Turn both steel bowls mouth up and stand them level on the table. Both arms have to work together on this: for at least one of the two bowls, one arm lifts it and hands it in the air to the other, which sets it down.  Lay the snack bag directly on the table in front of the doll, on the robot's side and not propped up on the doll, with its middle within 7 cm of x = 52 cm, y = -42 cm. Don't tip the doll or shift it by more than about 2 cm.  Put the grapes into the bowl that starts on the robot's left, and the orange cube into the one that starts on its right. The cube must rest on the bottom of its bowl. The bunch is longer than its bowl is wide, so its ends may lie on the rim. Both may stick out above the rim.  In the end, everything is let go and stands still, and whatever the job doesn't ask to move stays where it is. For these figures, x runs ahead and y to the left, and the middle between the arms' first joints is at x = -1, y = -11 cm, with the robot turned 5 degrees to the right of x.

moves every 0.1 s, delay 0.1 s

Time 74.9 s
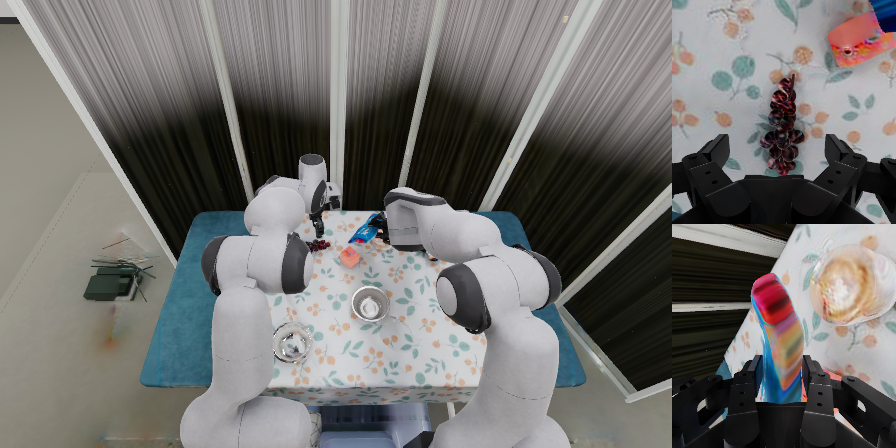C551 R536750444446568550550573453035e574638326 L482757450499600499531500405085e462646342

R542499465500483501490 L500499497
R530499472500487501490 L500499497
R530499472500487501490 L500504496500501499500
R530500471500485500490 L500510495
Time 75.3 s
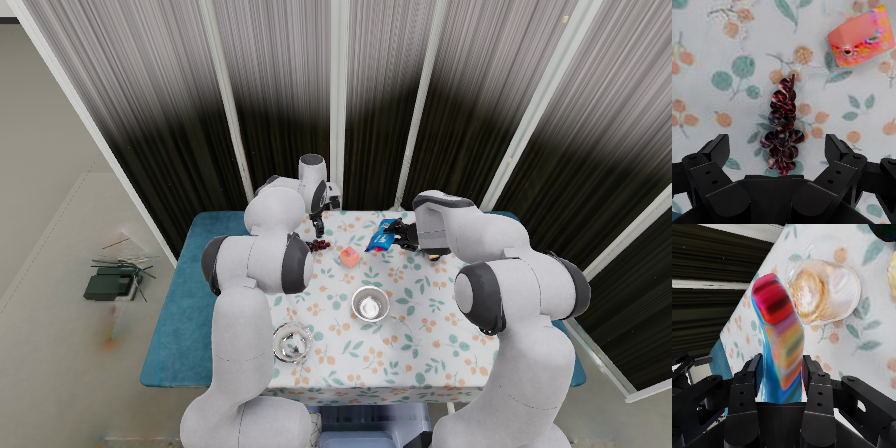C551 R549750436438566542553575461035e581634322 L482757450499600499531500405085e462646343

R535500469500483500490 L501515494501502499500
R530500475500487500490 L501515495
R533501475500487501490 L501522497502503498500
R534502473500486501490 L501528498502503498500
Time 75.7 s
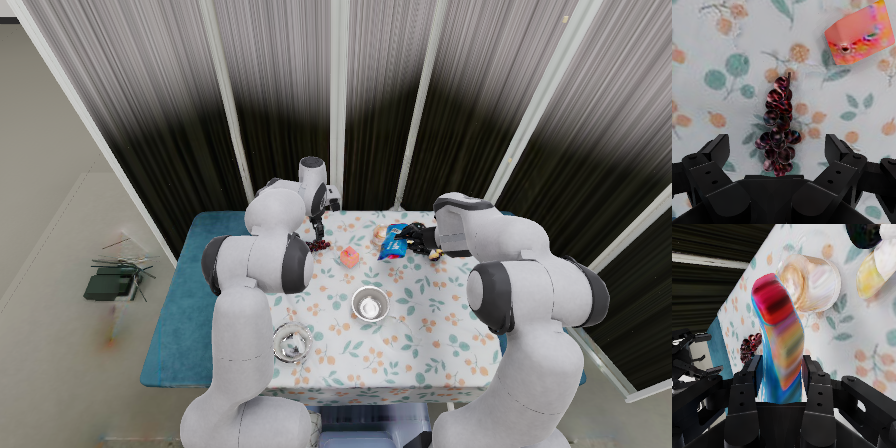C551 R558749430431564534556577469035e586633320 L482760448499600498531499405085e462647343

R537503470500484501490 L501534499502504498500
R530503476500487500490 L501529500502504499500
R531508476500488500490 L501528501502504499500
R530514475500487499490 L501527502502504499500
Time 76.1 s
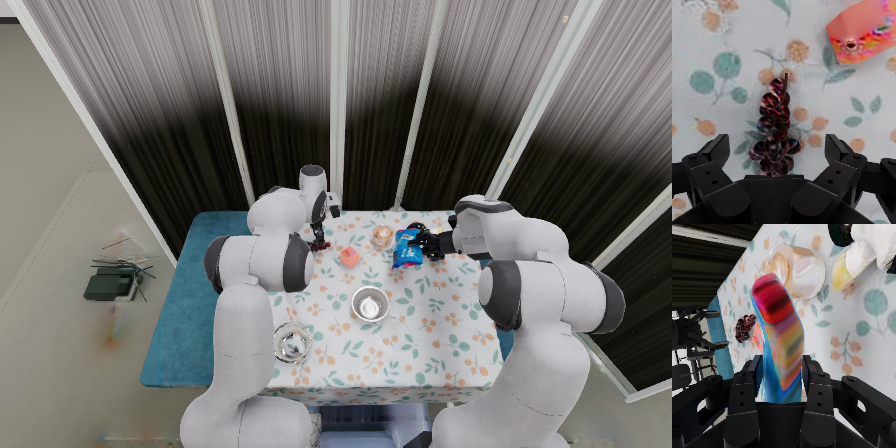C551 R568749423426562526557579477035e590633319 L483767447500600498530498405085e462649345

R533519472500486500490 L501529502503504499500
R526518479499489500490 L501522503503503499500
R527525480499490500490 L501520504503503499500
R527531480499489500490 L501518505502503499500
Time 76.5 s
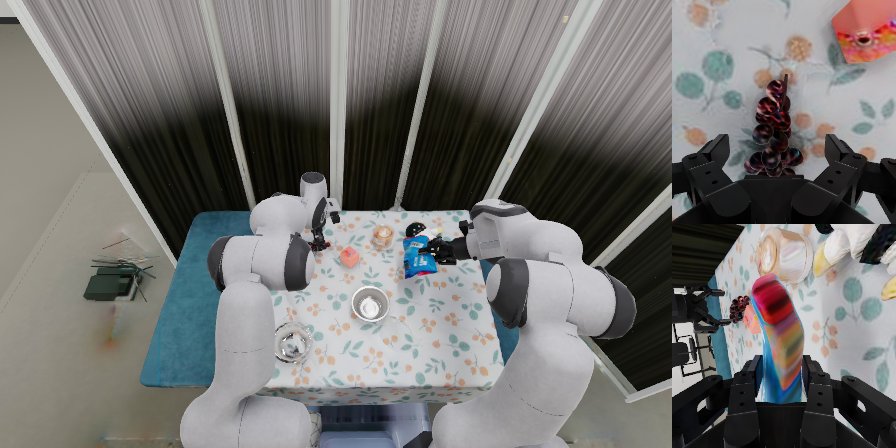C551 R577750415423560519558580485035e594633319 L483774447500600498529498404085e462652347

R529536478499487500490 L501518506502503499500
R525532484499490500490 L500515507502502499500
R527533485499490500490 L501516508503502499500
R529534484500489500490 L500517509503502499500
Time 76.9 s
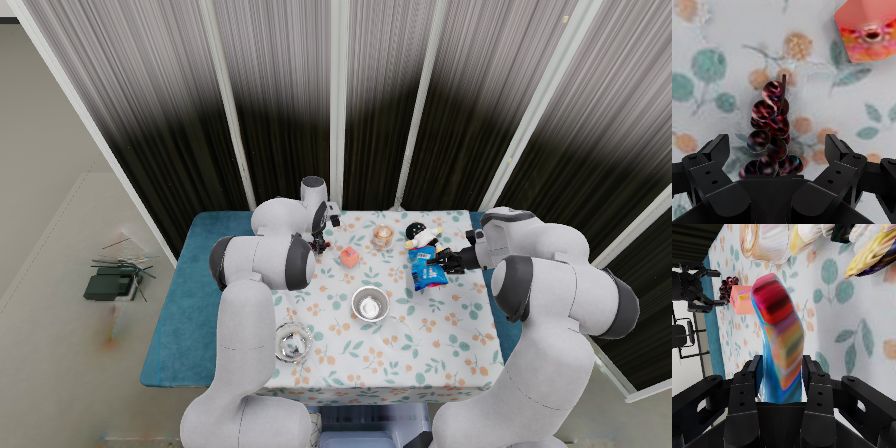C551 R584757408421559513559580490035e598636321 L483778447500600498529498404085e462654348

R530535483500488500490 L500518508503502499500
R524529488499491500490 L500515508503502500500
R521530491499492500490 L500514508503502500500
R516529494499493500490 L500512508503502500500
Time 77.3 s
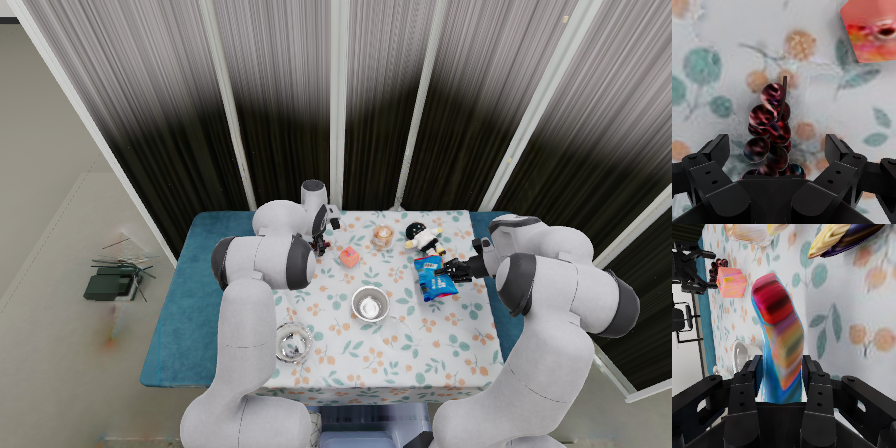C551 R590763403419559508558581495035e602640324 L483782447500600498529498404085e462656350

R514529495499493500490 L500510508503502500500
R512525497498494499490 L500508508503502500500
R510524499498495499490 L500506507502502500460
R508522500498496499490 L500505507502502500460
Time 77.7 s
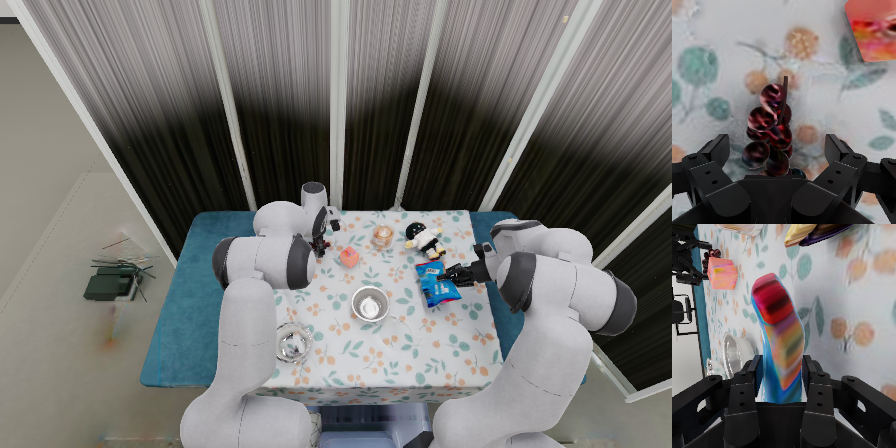C551 R593768401419558505558581498035e605643326 L483784447500600498529498404083e462657350

R506521501499497499490 L500504507502502500460
R506519501499497499490 L500503507502502500460
R506519501499497499490 L500503506502501500460
R506520502499497499490 L500503506502501500469
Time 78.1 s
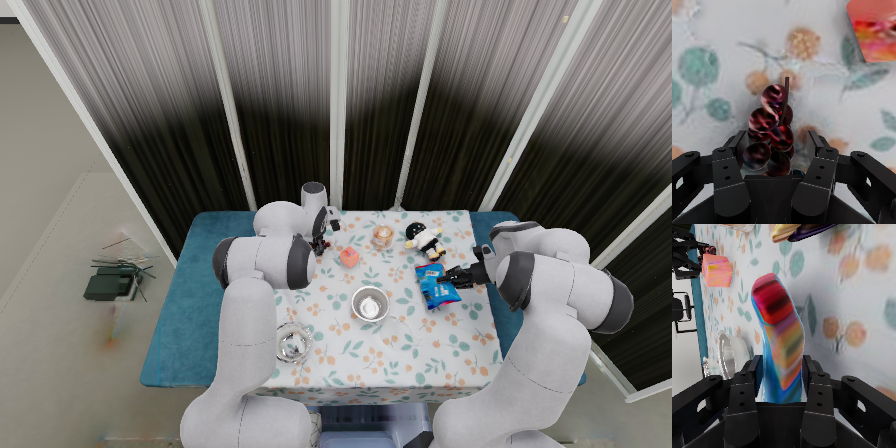C551 R593771401419558504558582498035e605645328 L483785447500600498529498404048e462658351

R506519502 L500504506502501500479
R506519502 L500504505501501500488
R506518502 L500504504501501500493
R506516502 L500504504501501500493
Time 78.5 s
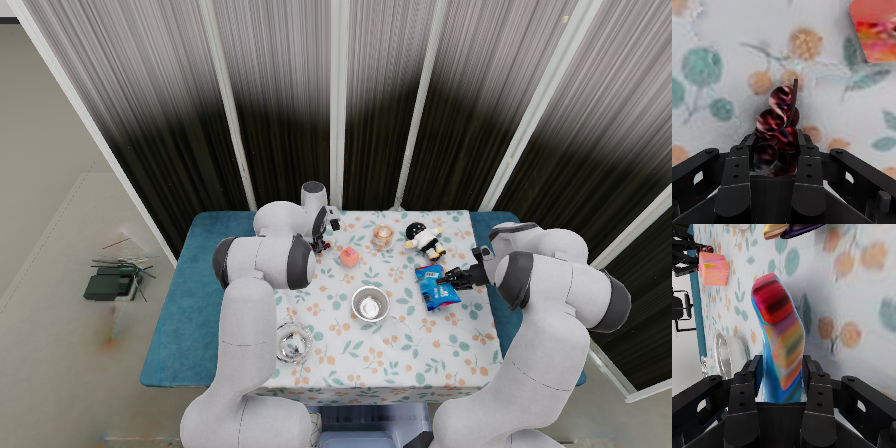C551 R593773400418558503558582499035e606646329 L483784448500600499529499404029e462658351

R506514503 L500504504501501500493
R506513503 L500504504
R506512503 L500504504
R505512502 L500504504
R505512502 L500504504
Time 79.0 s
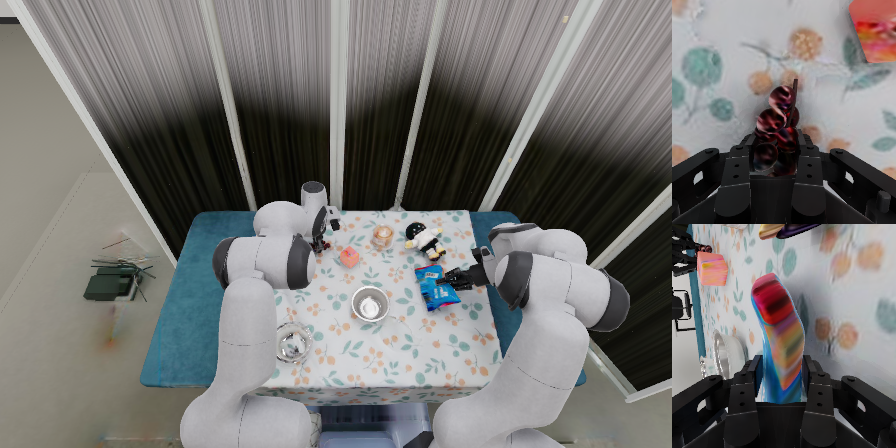C551 R593774401418558503558582499035e606647330 L483784448500600499529499404029e462658351

R504511502 L500504504
R503510501 L500504504
R503509501 L500504503
R503508501 L500504502
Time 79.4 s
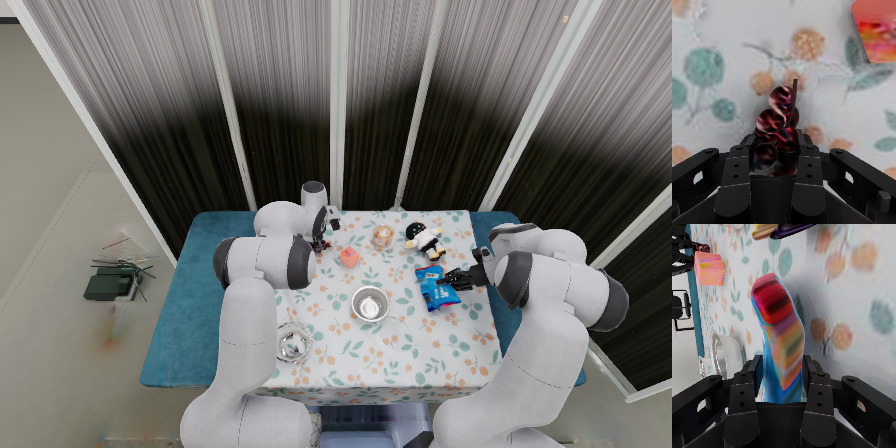C551 R594775401418558503558582499035e607648330 L483784448500600499529499404029e463658351

R503508501 L500504502
R503508501 L500504502
R503508501 L500504502
R502507502 L500504502
R501505502 L500504502
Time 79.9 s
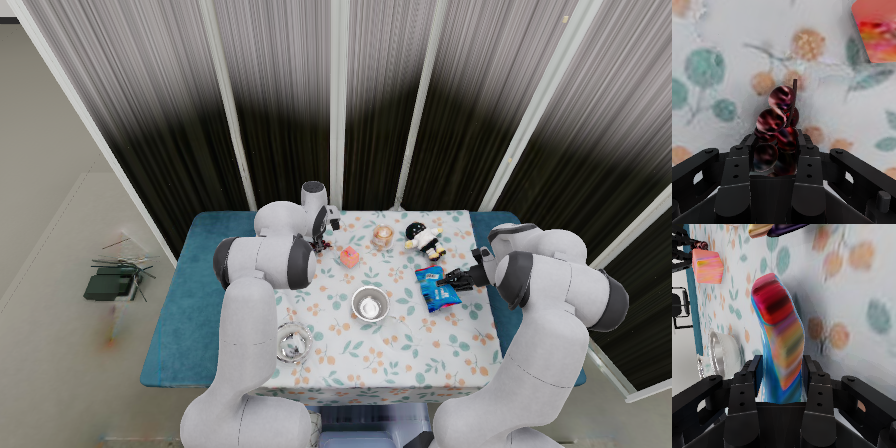C551 R594776400418558502558582499035e607649330 L483784448500600499528499404029e463658351

R501505502 L500504501
R501505502 L500504501
R501505502 L500504501
R501505502 L500504501
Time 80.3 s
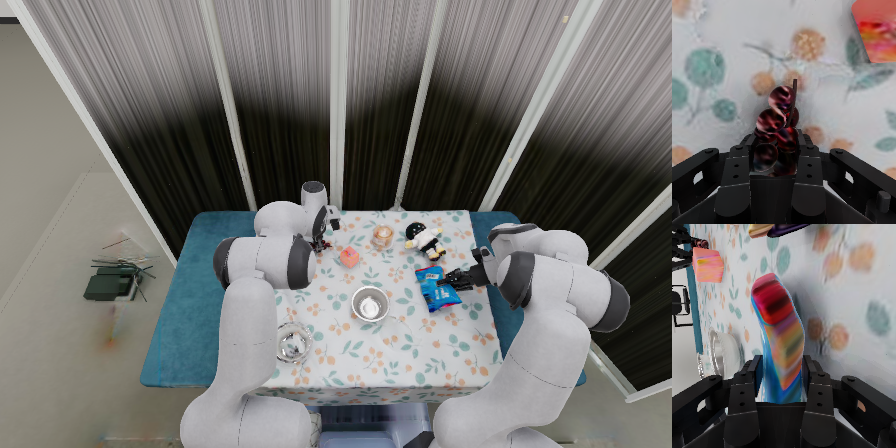C551 R594776401418558501558582500035e608649330 L483784448500600499528499404029e463658351

R501505502 L500504501
R501505502 L500504501
R501505502 L500504501
R501505502 L500504501
R501505502 L500504501
R501505502 L500504501
R503504502499501498525 L500501501
R505504502499501497525 L500498501
R509503501499501496525 L500490499
R510500500498501496518 L499482496
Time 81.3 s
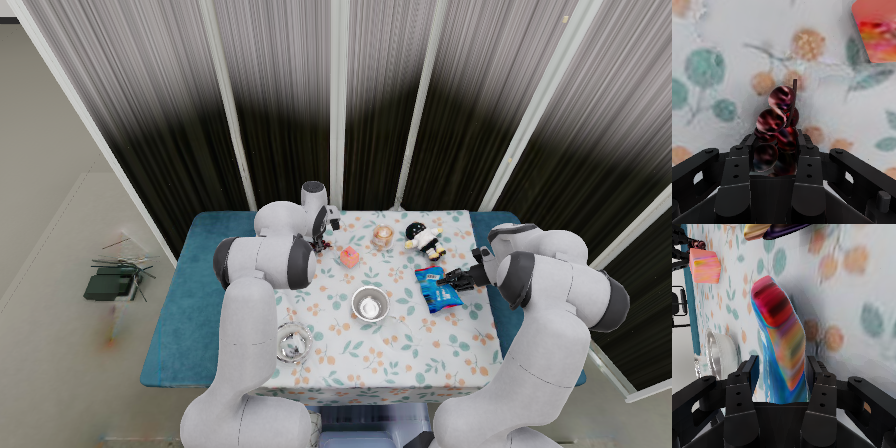C551 R595777401419559502559581500047e608649330 L483784448500600499528499404029e463658351

R513495498498501496508 L498470487
R516493498499501495500 L497459477
R522493497499501495500 L495449464
R526493496499501494500 L493444451
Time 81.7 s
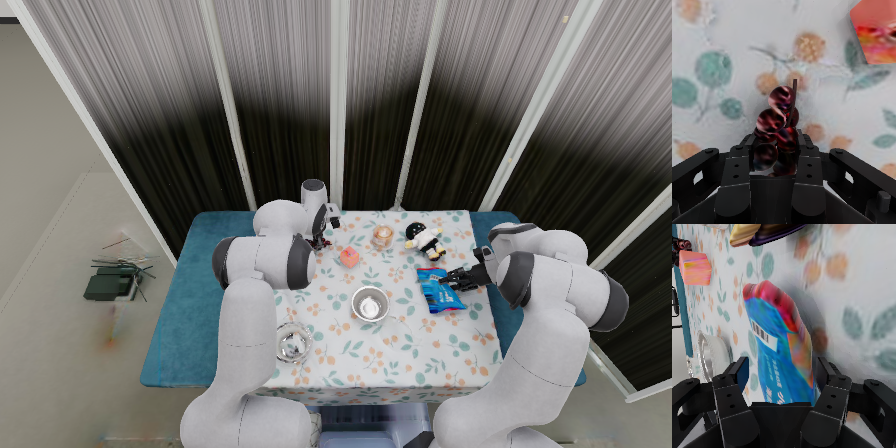C551 R598778402422562502562578499060e608650331 L483781449500600501528501404029e462655349

R528488495499501495500 L492449438
R529483494499501496500 L490455430
R524466495499501497525 L490468422
R518450495498501497525 L490478418
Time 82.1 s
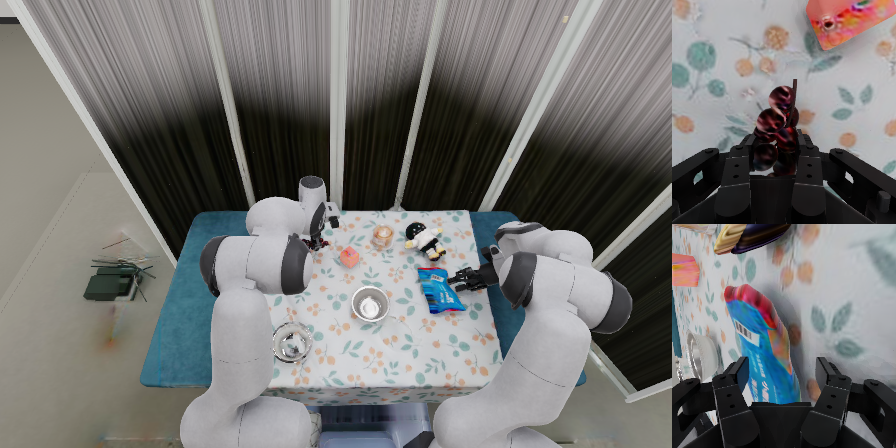C551 R607778402425566502566575499061e609649330 L481769439499600500527501404029e462644340

R497441498496505495522 L491486416
R479438501495509493513 L491490414498499498490
R453447503492514488500 L491491414499498498490
R433459503490518483500 L491490415499498497490
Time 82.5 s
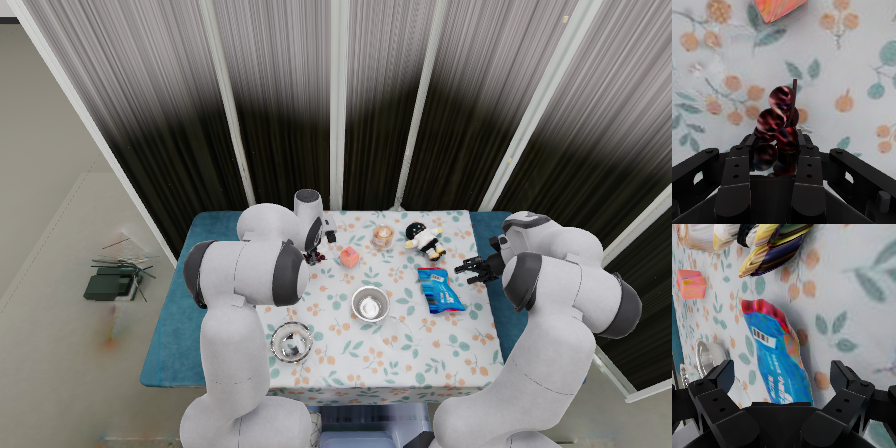C551 R610766406429570505570571493085e606644326 L478768421498600499526500404029e460634330

R420469502489522480500 L491490416499498497490
R415473500489524480500 L490490417
R418475498489525480500 L489490417
R425475497489525479500 L488491418
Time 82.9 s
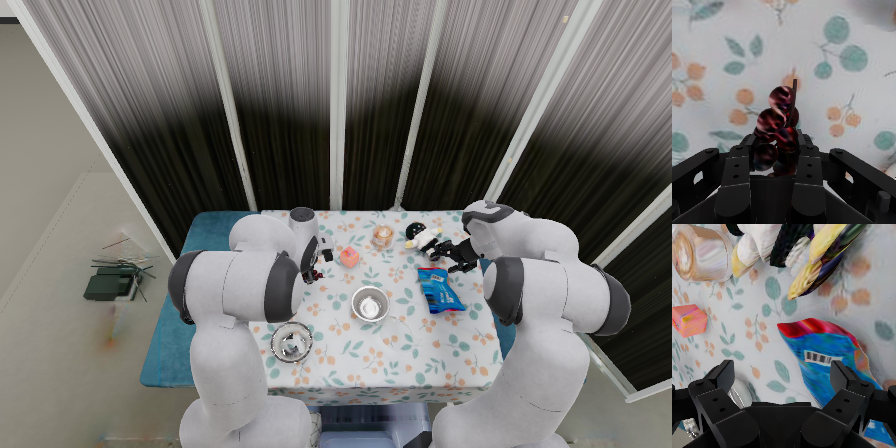C551 R588760414446584509579554471085e592634320 L477768402499600497527498404029e460627319

R431476497489525479500 L488491417
R433476499489526479500 L487492418
R434480502490525481500 L487493418
R436484505491524482500 L486493418500499500490
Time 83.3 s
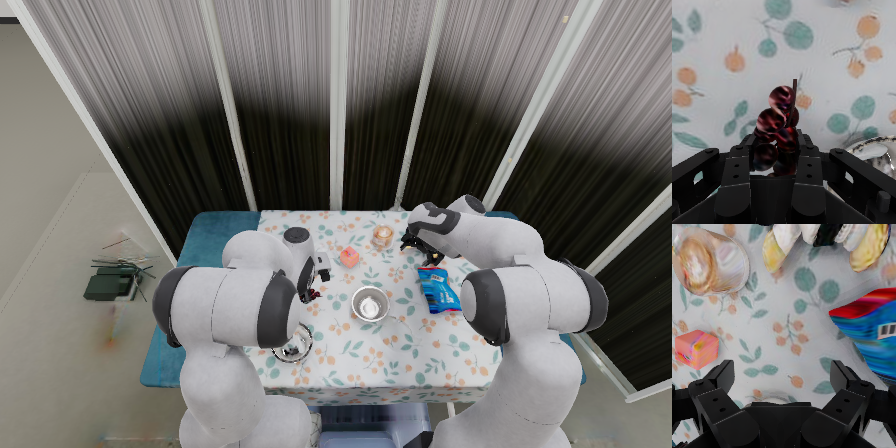C551 R564755418468594509579532448085e579630315 L475768384501600497527497404029e460622307

R438491512492520485500 L485494421
R441498519494517487500 L484494425
R443508525494514489500 L485494436
R444514528493513489500 L487495445e497494444
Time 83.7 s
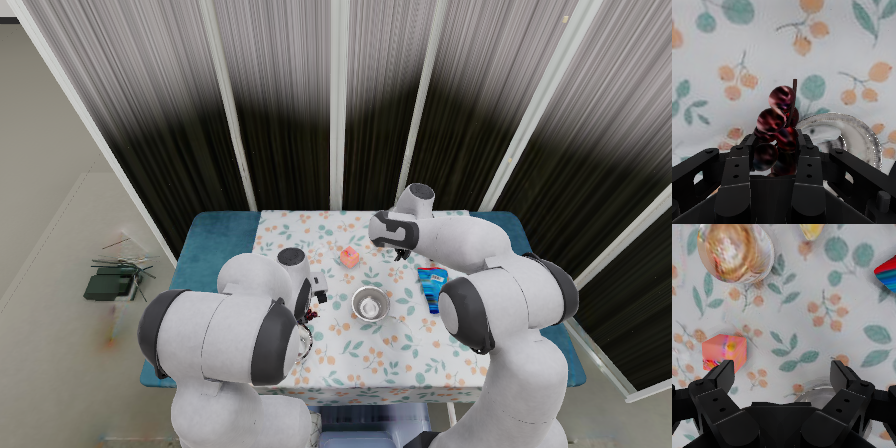C551 R542751422484598508572517433085e569632316 L473768366501600495527495404029e460618295

R445517530492512489500 L490496460e497496457
R444516531493511489500 L493496472
R453512528494510491500 L494497480
R462508525495508492500 L494498483
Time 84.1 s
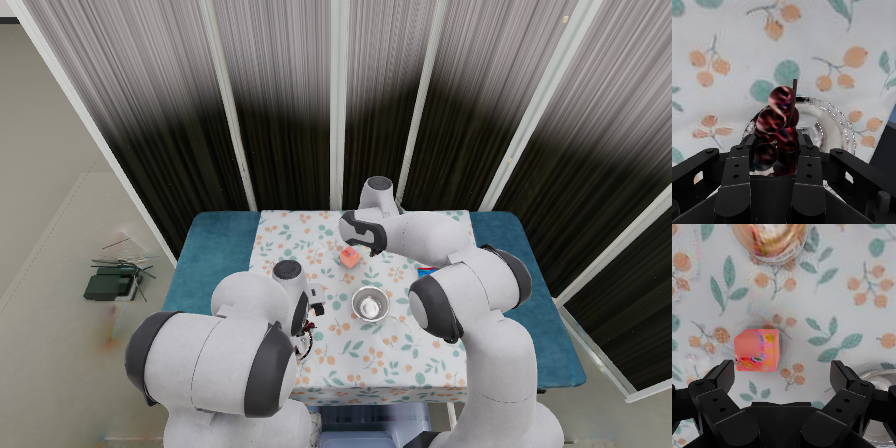C551 R523756429494600503566507425085e560641325 L471767358500600496526496404029e460617287

R481503517496506494500 L494500484
R495498510497504495500 L495500483
R504495505498503496500 L495500483
R507492500498502497500 L495500483
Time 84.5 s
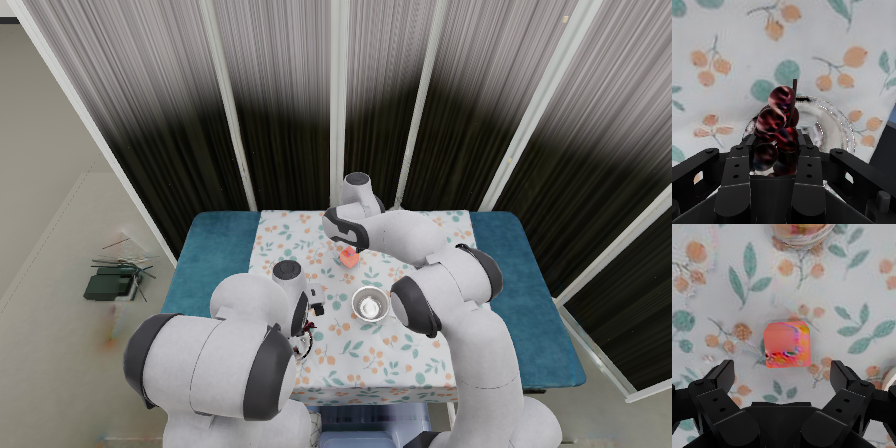C551 R514760435497600501563503422085e554649331 L471767358500600496526496404029e460617286

R506491497498502497500 L495500484
R505491495498502497500 L494500484
R504492495498502497500 L495500485
R504493494498502498500 L496500487
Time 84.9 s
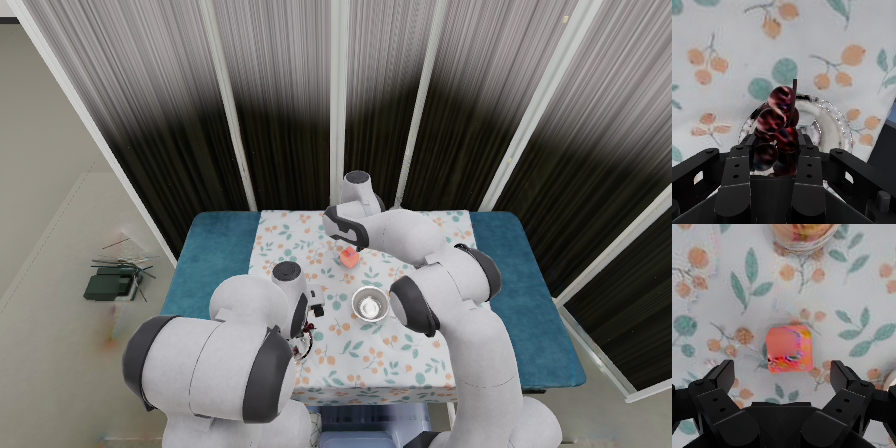C551 R515760436498600501562502422085e553650331 L471767357500600496526496404029e460617285

R504493494498501498500 L497500488
R504493494498501498500 L497500489
R504493494498501498500 L497500490
R504493494498501498500 L498500493
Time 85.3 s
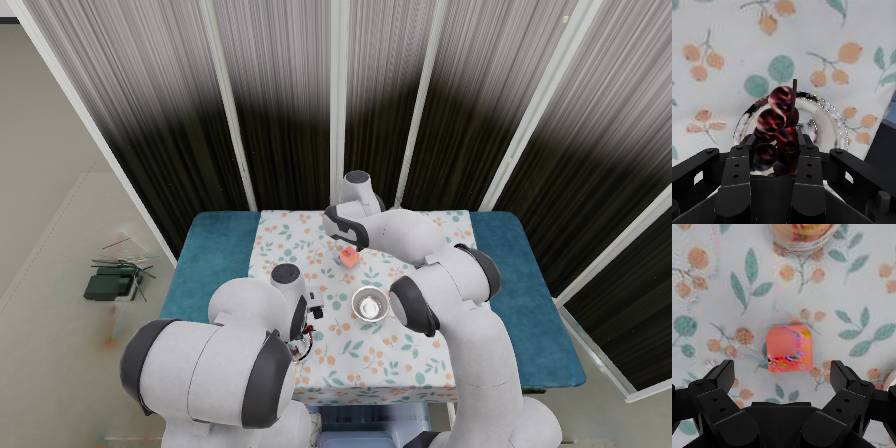C551 R515760436498600501562502422085e553650331 L470767355500600496527497404029e460617284

R504493494498501498500 L499500496
R504493495 L500500497
R502494496 L500500497
R501495496 L500500497
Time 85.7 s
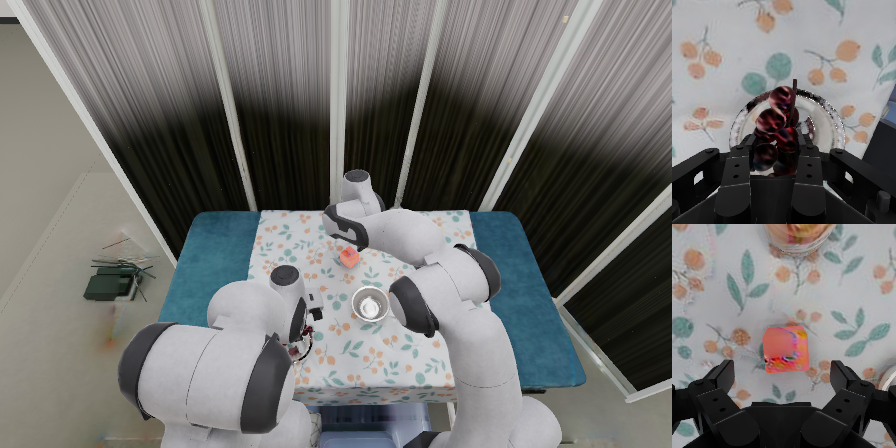C551 R516759435499600500562500422085e553650331 L470767355500600497527497404029e460617283

R501496496 L499500497
R501496496 L499500497
R501496496 L499500497
R501496497 L499500498
R501496496 L499500498
R501497497 L500500498
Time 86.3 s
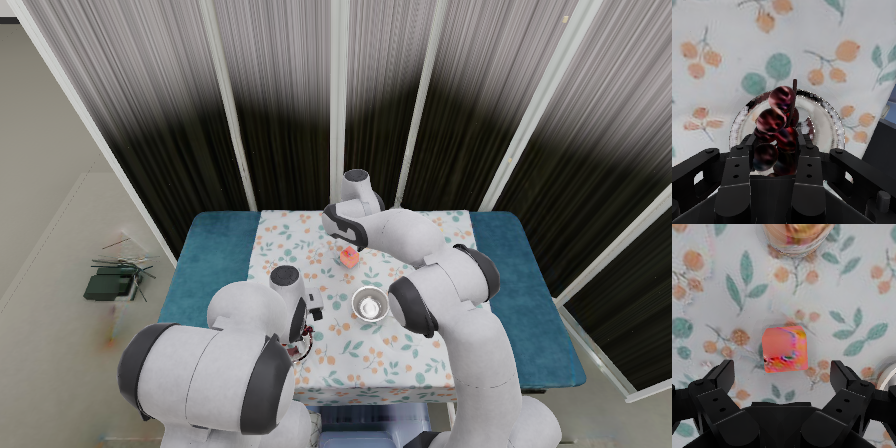C551 R516759435500600499562500421085e553650331 L470767355500600497528497404029e460617282

R501498497 L500500498
R501498497 L500501498
R501498496 L500501498
R501498497 L500501498
R501498497 L500501498
R501498497
R500499497
R500499497
R500499497
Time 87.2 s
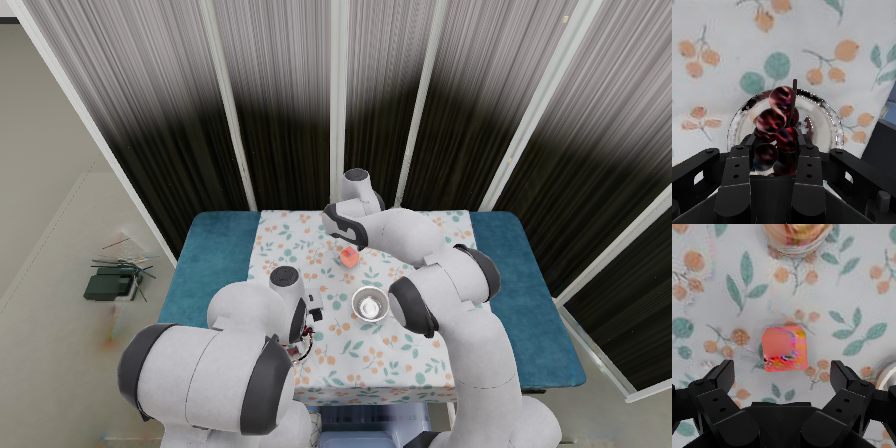C551 R516758435500600499562500421085e553650331 L470767354501600497528497404029e460617282

R500499497
R500499497
R500508492501497501500 L499505499499500499490
R500517488501493502500 L499510497498500499490
R498529489501490502500 L497516495
R496538492502487503500 L496521494
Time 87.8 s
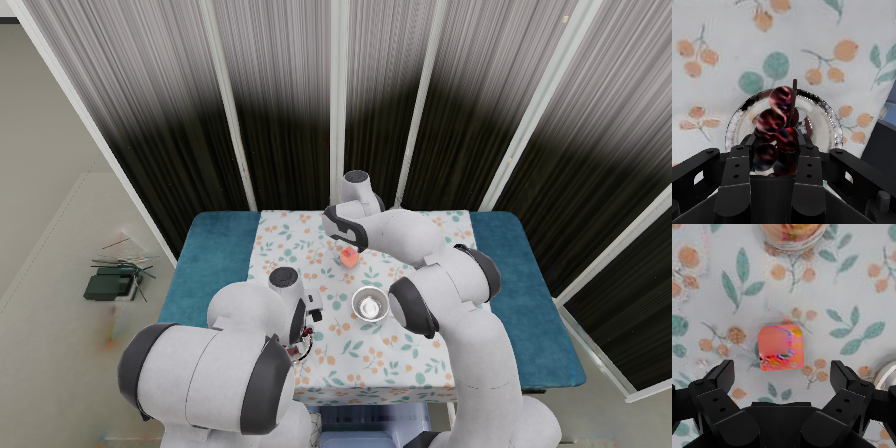C551 R516760433500600499563499422085e553650331 L470767353501600497528497404029e460617283

R495540497502489503500 L496522495
R495540503502492503500 L496522497
R495539508502494503500 L497520500
R495536511502496503500 L498518503
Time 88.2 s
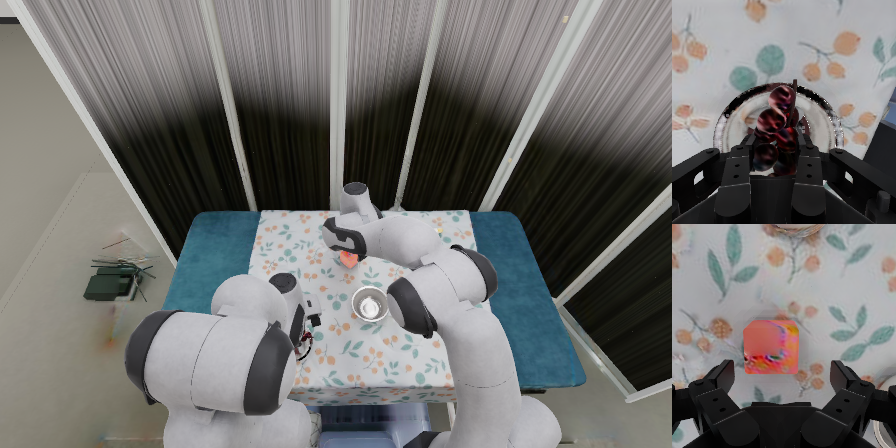C551 R515769430500600498569499428085e552651331 L469772352501600496528496404029e460617288

R496531511502497503500 L498515504
R495526512502497503500 L499513505
R495518512502497504460 L499510505
R495512513502497504460 L499507506
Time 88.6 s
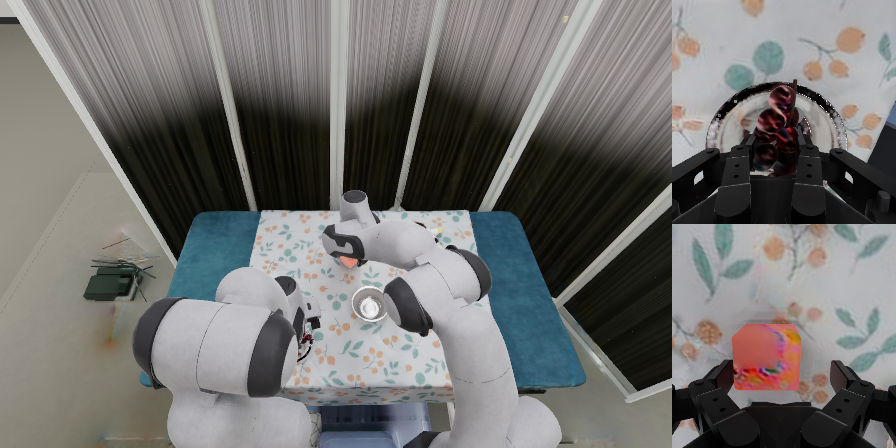C551 R515776429500600498570499428083e551655333 L469775351501600496528496404029e460618293

R495509513502498504460 L499506506499500500527
R495507513502498503460 L499505506499500500527
R495508512502498503460 L499505505499500500526
R495509511502498503460 L499505505499500500517
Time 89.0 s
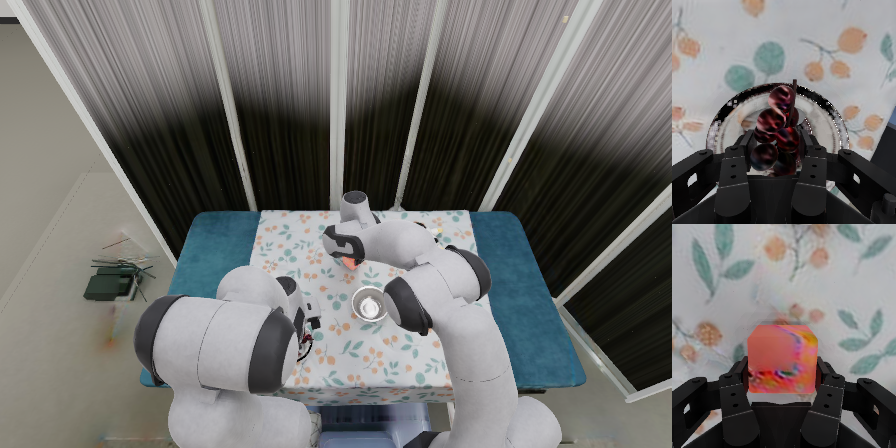C551 R515777430500600499570499428052e551655334 L469775351501600497528496404043e460618294

R495509510502498503460 L499505505498500500508
R495509511502498503460 L499505504
R495509511502498503460 L499505504
R495509511502498503490 L499505504
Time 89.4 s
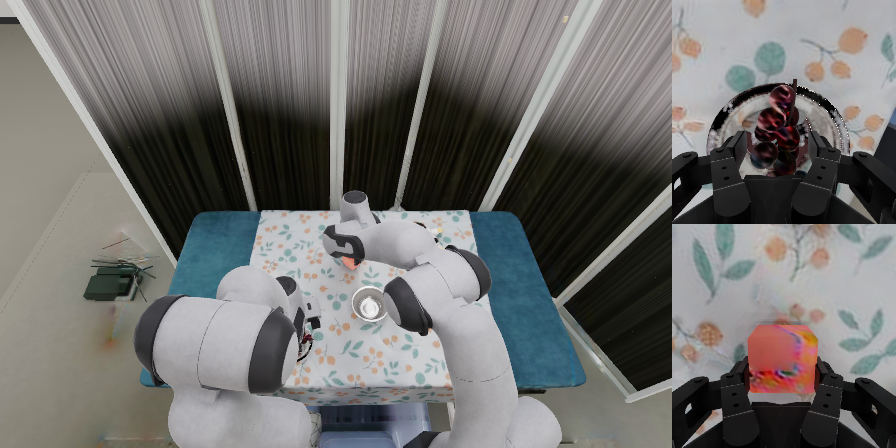C551 R515777430500600499570499428051e551655334 L469775352501600497529497404055e460618294

R495509511502498503490 L499505504
R495509511502498503490 L499505504
R496509510502498503490 L498505504
R497509508501498502490 L498504503
R498509505 L498502500
R498509503 L498499499
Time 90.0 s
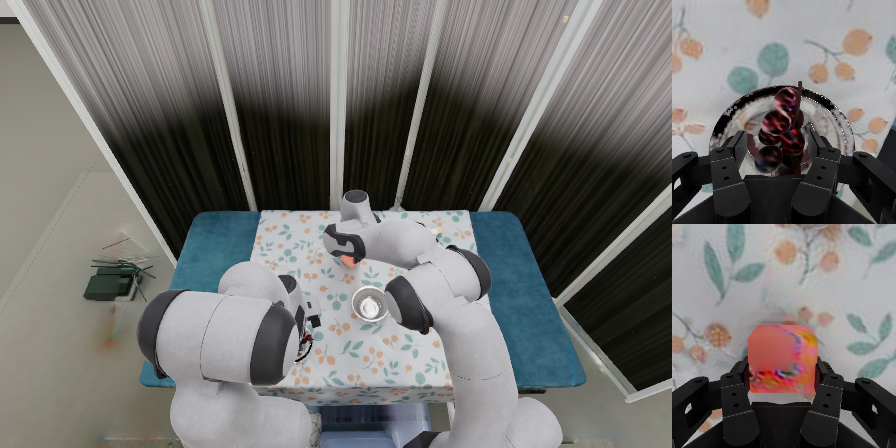C551 R515777432498600500571501429051e552656335 L469776353502600496529495404055e460618296

R498509502 L498491496
R499509502 L498484495501501500500
R499509502 L498475496
R499509502 L497467497
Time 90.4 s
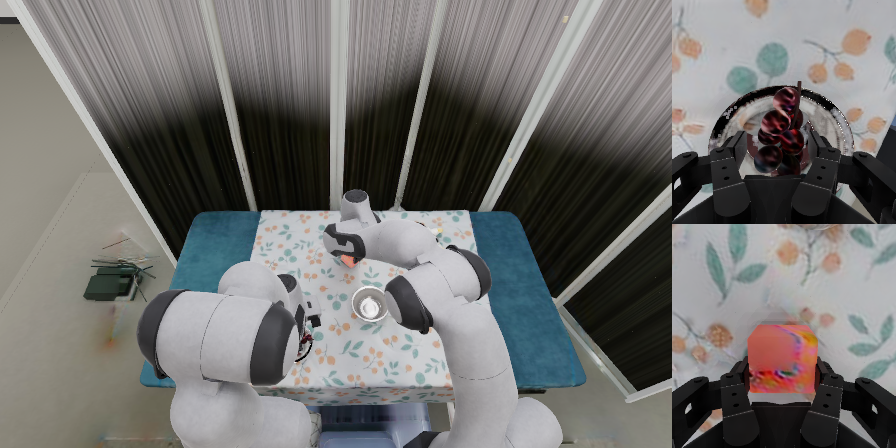C551 R514777432498600500571502429051e552656335 L469776353502600495529495404055e460618295

R499509502 L492458500
R499509501 L487451503501501501500
R499509501 L488460502
R499509501 L484458504
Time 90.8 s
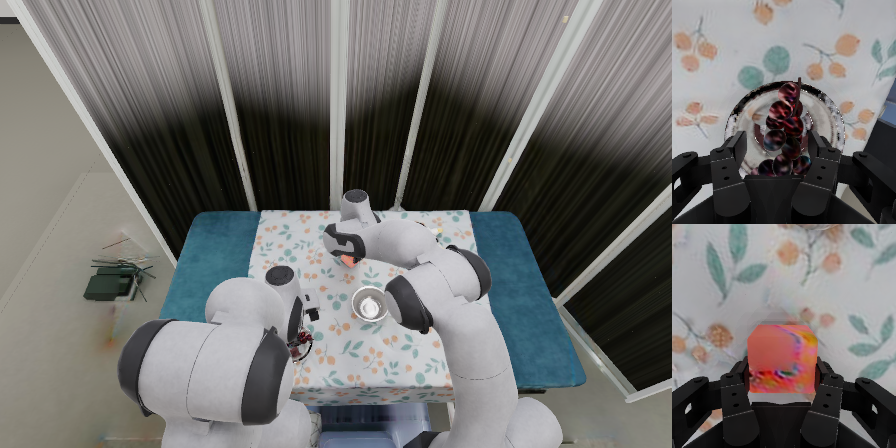C551 R514777432498600500571502430051e552656335 L468767354502600495529495404055e459617283

R499509501 L481458503
R499509501 L478455504
R499509502 L477455505
R499509502 L479458505
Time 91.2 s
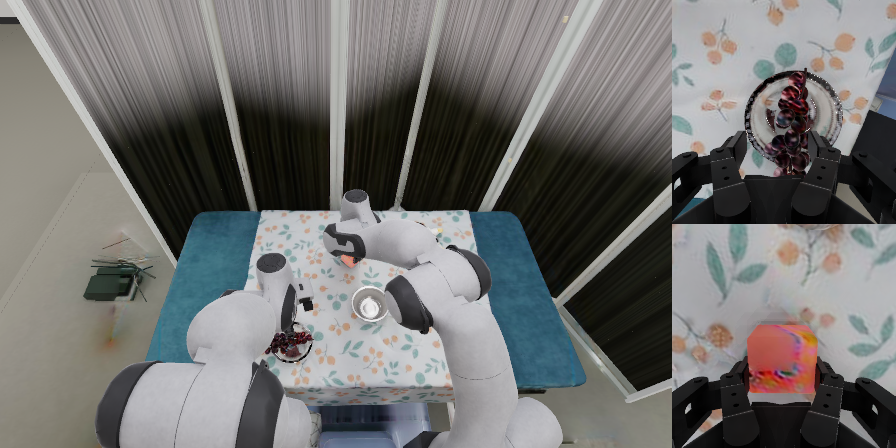C551 R514777432498600500571502430051e552656335 L464756357502600495529495404055e458617270

R500509502500500500490 L482464503
R500509502 L485470500
R500509502 L488476499
R500508502 L490483497
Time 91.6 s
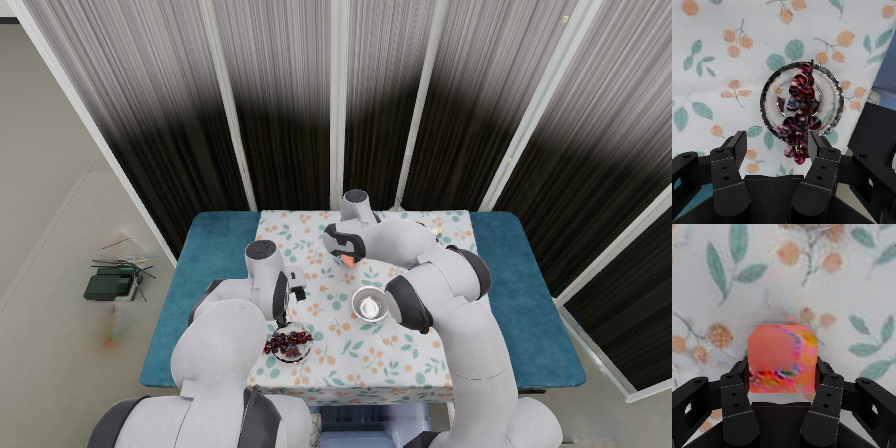C551 R514777432498600500571502430051e552656335 L460746359503600496529496404055e458619262

R500509502500500499490 L491485497
R501509502 L492487496
R501509502 L492487497
R501509502500500498490 L492486497
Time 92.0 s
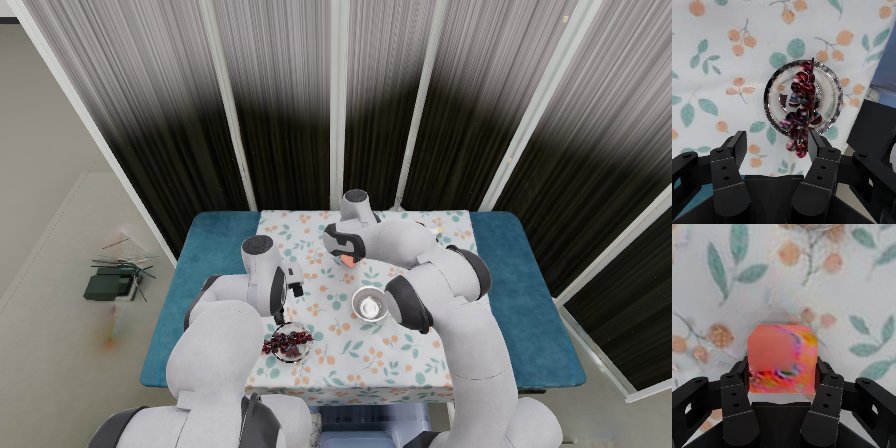C551 R514777432498600500571502430051e552656335 L459743360503600496529496404055e458619260

R501509502 L491486497
R502509502 L491486497
R502509502 L492489496
R502509502 L494492495
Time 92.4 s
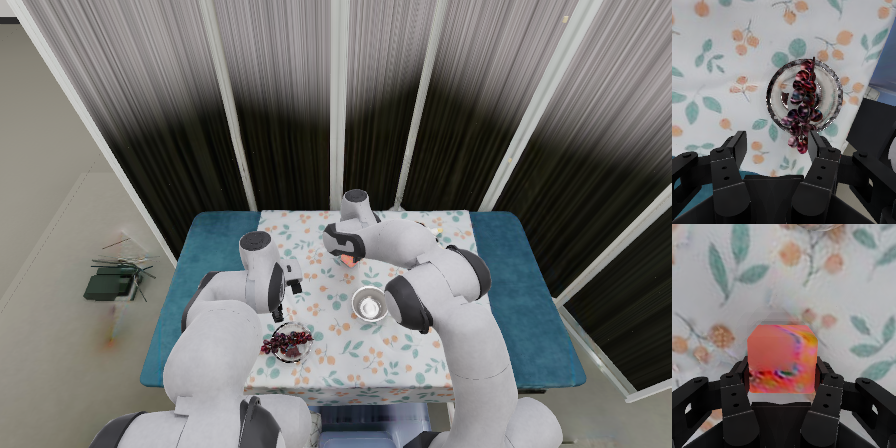C551 R514777433498600500571502430051e552656335 L458740361503600496529496404055e458620259

R502509502 L494494494
R502509501 L495495494
R502509501 L495495494
R502509501 L495495494
R502509501 L495495494
R502509501 L495495494
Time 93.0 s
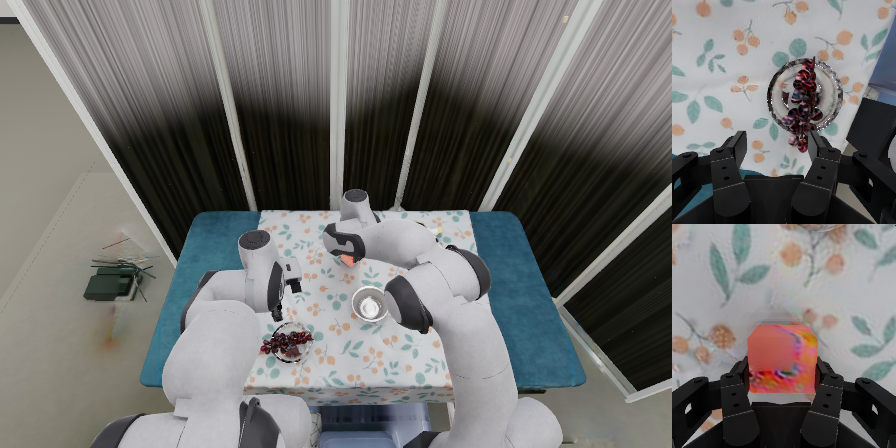C551 R514777433498600500571502430051e552657335 L458739361502600496528496404055e458620258

R502509501 L495496495
R502509501499500497490 L497497497
R502509501499500497490 L498499498
R503509500499500497490 L499501498
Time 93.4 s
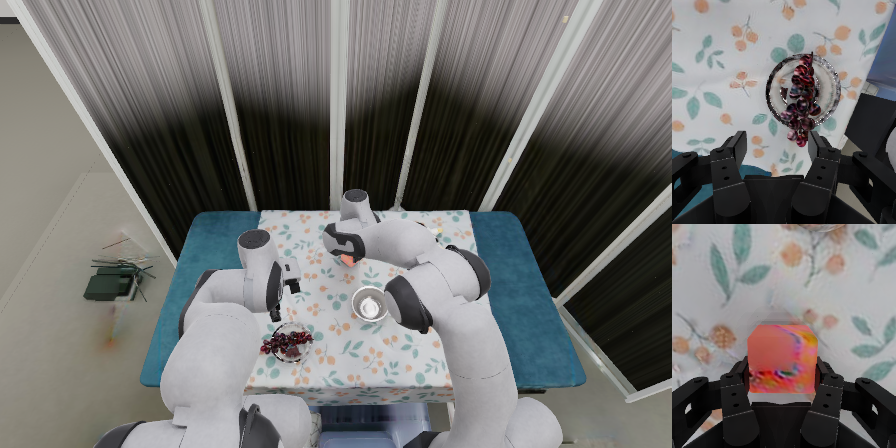C551 R514777433498600500571502430051e552657335 L457738360501600496528496404055e458620257

R503509500 L499501498
R503509500 L499502498
R503509500 L500502498
R503509500 L500502498
R503509500 L500502498
R503509500 L500502498
R503509500 L500502498
R503509500 L500502498
R503509500
R503509500
R503509500
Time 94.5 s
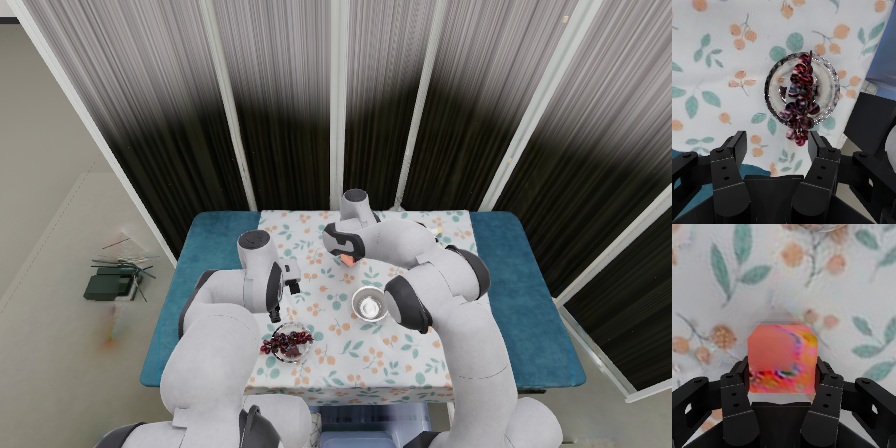C551 R514777433498600500571502430051e552657335 L456738360501600496528495404055e458620256

R503509500
R503509500
R503509500
R503509500
R503509500
R503502499
R503495498
R506478492
R508461485
R513448470
R518438454499501497490
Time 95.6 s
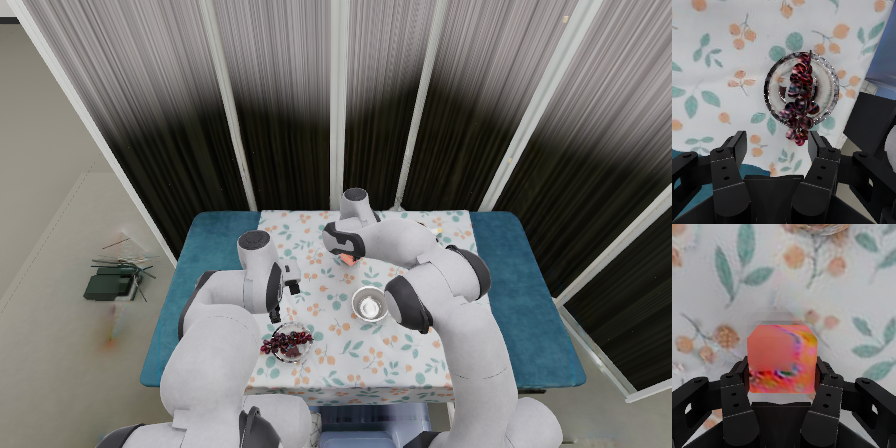C551 R514774434498600501571502430051e552655334 L456738359501600496528496404055e459620256

R518449454498501497490
R521462444498501497490
R523476439497501497490
R525485434498502497490
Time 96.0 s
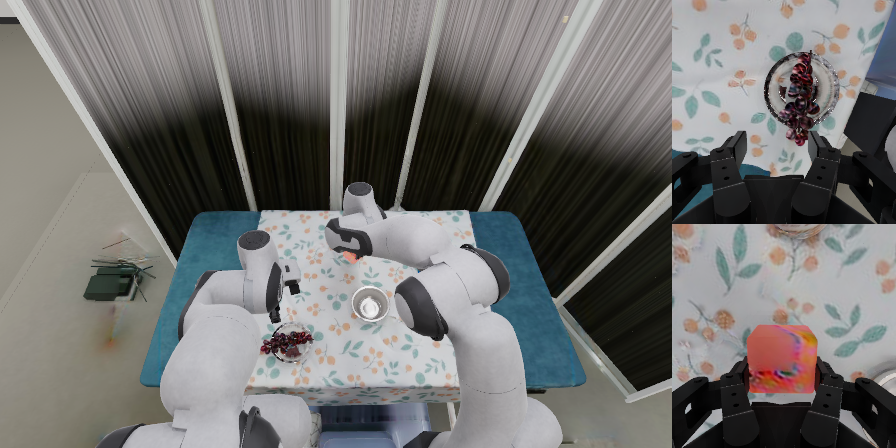C551 R516763426497600501572503430051e555645327 L456738359501600496528496404055e459620256

R521488446499502497490
R520489446
R520488445
R522489440
